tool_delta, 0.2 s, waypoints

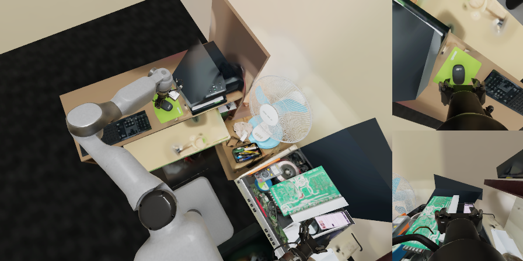R 569 881 -197, 80 24 55, 57 -2 -82, 88. L -197 963 460, -16 98 9, -55 -1 -84, 84. Camera 1022, 0 96 28, 100 0 0

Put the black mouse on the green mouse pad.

L512518463502501500501
